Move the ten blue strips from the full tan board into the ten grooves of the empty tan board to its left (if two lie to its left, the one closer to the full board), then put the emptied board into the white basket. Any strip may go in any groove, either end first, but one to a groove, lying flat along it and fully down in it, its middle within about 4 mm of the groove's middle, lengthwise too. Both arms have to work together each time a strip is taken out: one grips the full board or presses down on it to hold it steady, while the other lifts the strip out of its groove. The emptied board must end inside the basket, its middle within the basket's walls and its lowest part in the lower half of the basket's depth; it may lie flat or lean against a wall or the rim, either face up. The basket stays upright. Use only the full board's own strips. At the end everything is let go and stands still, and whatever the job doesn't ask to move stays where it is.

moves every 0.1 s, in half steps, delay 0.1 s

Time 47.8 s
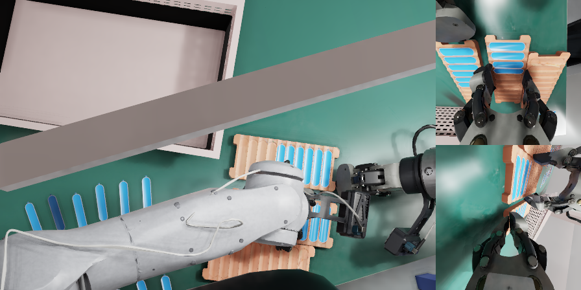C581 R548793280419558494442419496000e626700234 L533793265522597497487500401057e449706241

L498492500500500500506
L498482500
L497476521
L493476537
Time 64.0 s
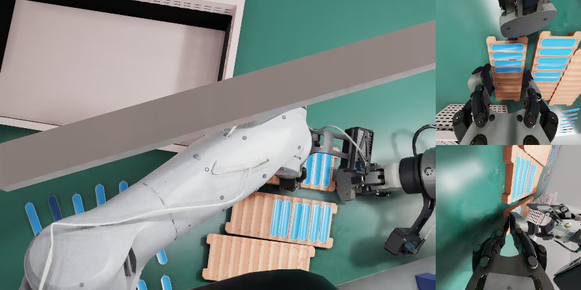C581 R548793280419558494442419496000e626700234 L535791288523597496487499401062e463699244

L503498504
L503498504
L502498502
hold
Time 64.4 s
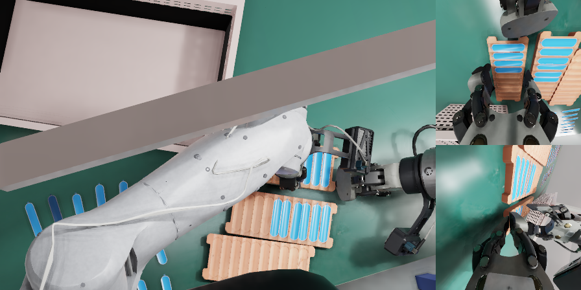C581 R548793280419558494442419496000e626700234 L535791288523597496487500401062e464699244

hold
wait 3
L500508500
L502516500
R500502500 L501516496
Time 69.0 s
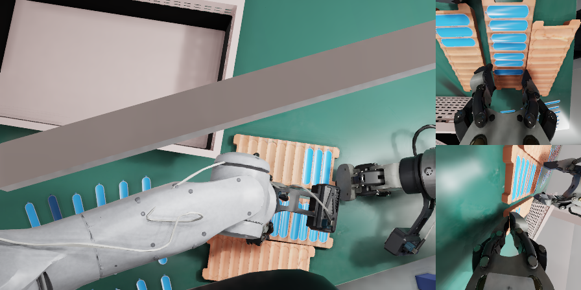C581 R548793280419558494442419496000e626700234 L522791267522597496486500401056e438705240

L498516498
L500508500
L502504500500502500514
hold
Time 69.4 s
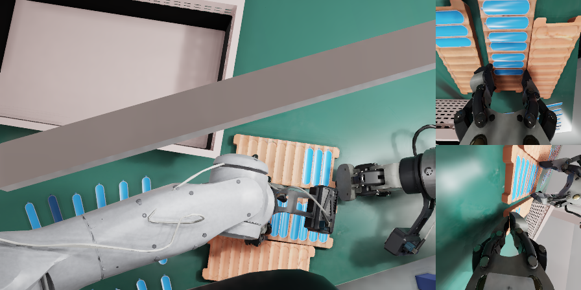C581 R548793280419558494442419496000e626700234 L522794267522597496485499401059e439705240

L502500500500500500496
L502500500500500500489
hold
L500500500500500500505
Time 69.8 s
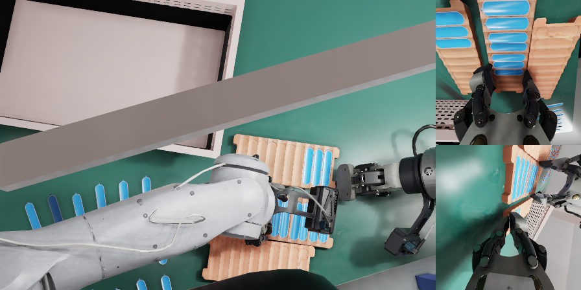C581 R548793280419558494442419496000e626700234 L522794267522597496485500401057e439705240

L500492500500500500506
L500482500
L512476516
L523474533500498498500
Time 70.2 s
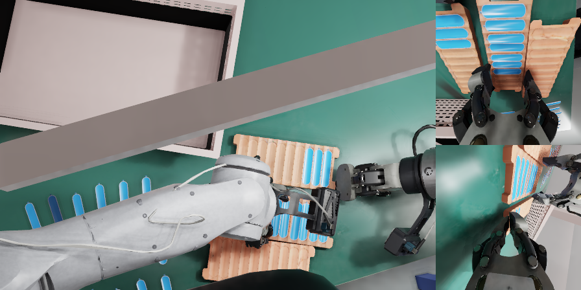C581 R548793280419558494442419496000e626700234 L522792266522597496485499401062e440705241

L537476549499498496500
L543482559
L535486550502498498500
L532494542
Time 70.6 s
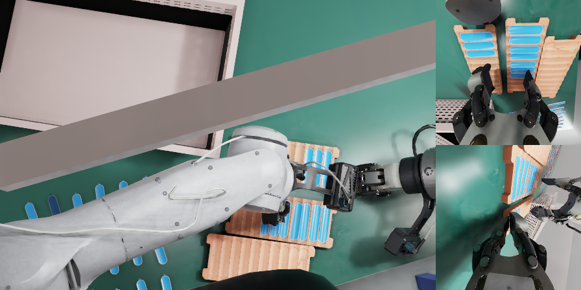C581 R548793280419558494442419496000e626700234 L529788275524597495485499401062e448702243

L528504539502498498500
L525504535
L518504530
L516502526
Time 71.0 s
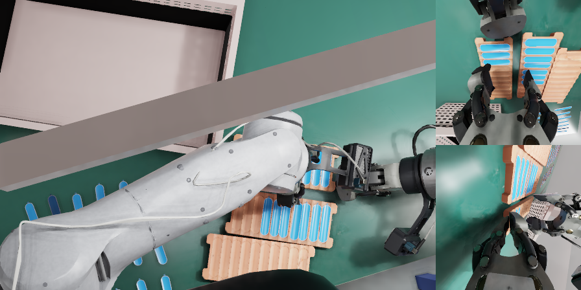C581 R548793280419558494442419496000e626700234 L535789282525597496486499401062e456701244

L510500517500498498500
L506502513
L506502513
L510502513
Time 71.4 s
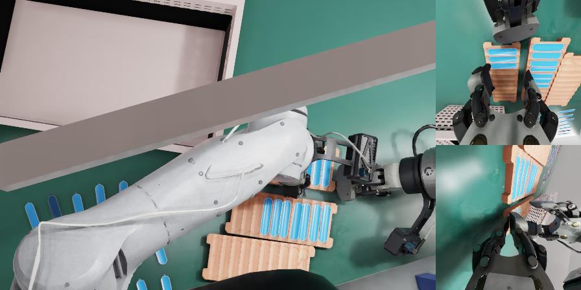C581 R548793280419558494442419496000e626700234 L537790285526596496487499401062e462700244

L508504513
L506504513
L506504511500500498500
L503500508
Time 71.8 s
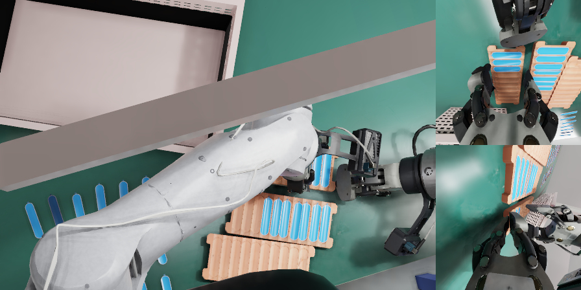C581 R548793280419558494442419496000e626700234 L539790287527596495487499401062e465699244

L499500506
L499498504
hold
hold
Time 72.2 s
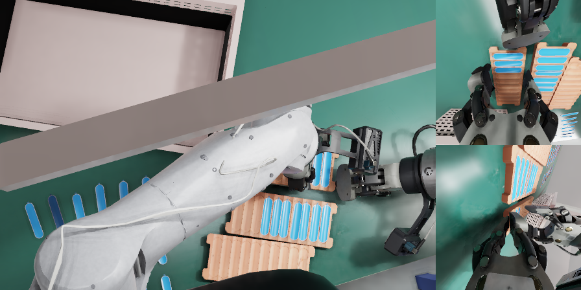C581 R548793280419558494442419496000e626700234 L539790288527596495487499401062e467699244

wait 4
L500510500
L502518500
R500502500 L503518495
R500504500 L503512495
L501510496
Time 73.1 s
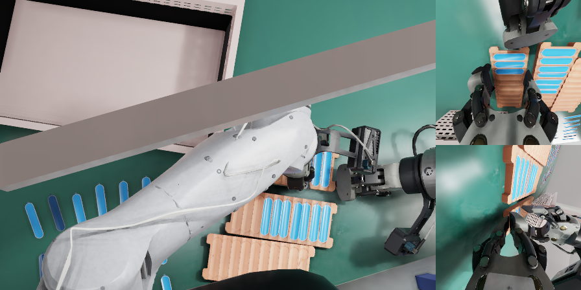C581 R548793280419558494442418496000e626700234 L539793288527596496487499401062e468699243

L501508496
L501506496500500500488
L501504496500500500488
L501504494500500500492
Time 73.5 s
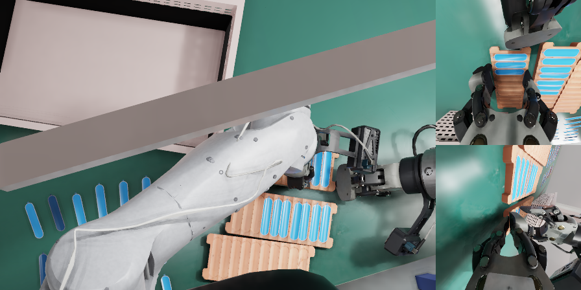C581 R548793280419558494442418496000e626700234 L539793288527596496487500401057e469699243

L501506494500500500495
L501506494498500500495
L501504494
L499492494500500500506
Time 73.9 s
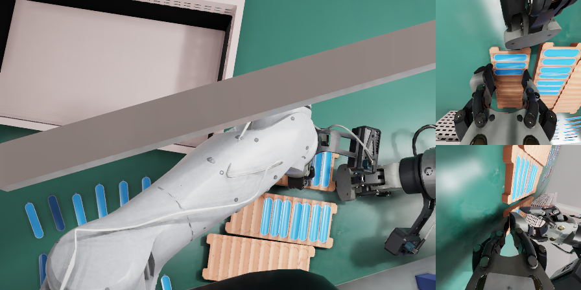C581 R548793280419558494442418496000e626700234 L539793288527596496487500401055e468699243

L497480494
L484474486
L472474476500500502500
L458480461
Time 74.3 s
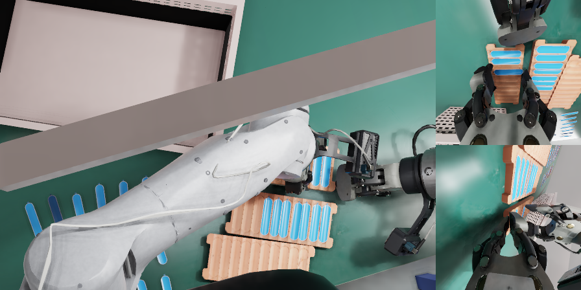C581 R548793280419558494442418496000e626700234 L537790285526596496487500401055e461700244

L455482454500502502500
L458488457
R500502500 L464498461
R500500500 L467506464
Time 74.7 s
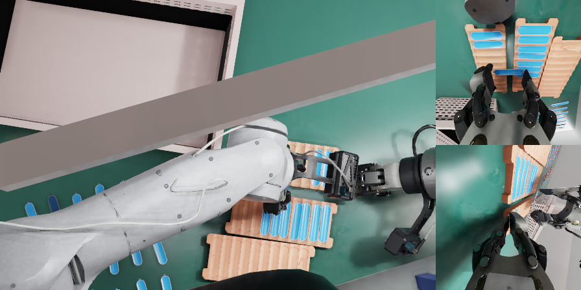C581 R548793280419558494442418496000e626700234 L527787276525597496486500401055e446702243

L467508468500500502500
L476506473
L483504478
L488502488
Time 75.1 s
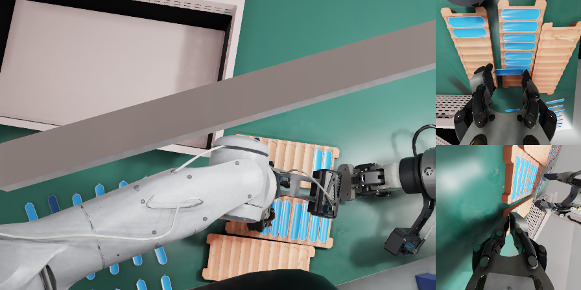C581 R548793280419558494442419496000e626700234 L522789271524597496486499401055e439703242

L491504491500500502500
L491506491
L490506489
L491504491
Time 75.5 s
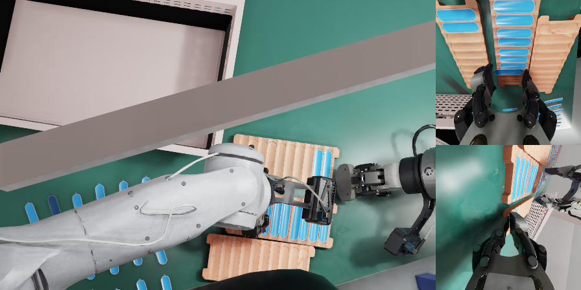C581 R548793280419558494442419496000e626700234 L520790269523597496486499401055e437704241

L491504491500500502500
L491506491
L495504495
hold
